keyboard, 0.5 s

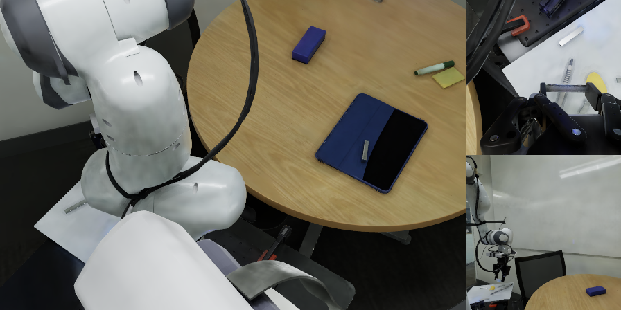R -226 1027 734, 13 94 -30, -93 1 -36, 58. Camera 1120, 0 81 59, 100 0 0

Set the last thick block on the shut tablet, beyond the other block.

> d54 r2 w28 e4 x40
